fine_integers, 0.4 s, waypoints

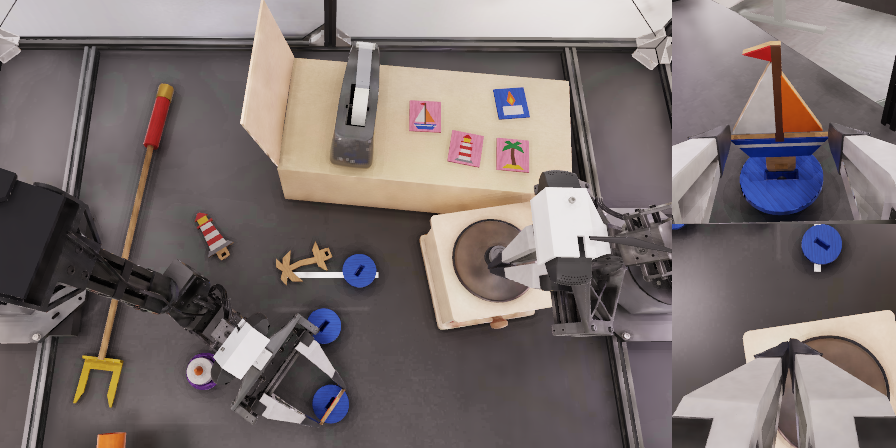R -39 -191 251, 0 57 -82, 100 1 1, 0. L -181 10 56, -56 -81 -17, -82 58 -4, 54. Camera -161 4 795, 30 -1 -95, 0 -100 1
-3895,-19052,25066,-18684,-18853,-5960,0,-18079,1002,5620,7999,-16082,7281,5418

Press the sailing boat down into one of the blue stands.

-3840,-19078,25108,-18710,-18757,-5958,0,-18140,829,5610,7936,-16009,7324,1360
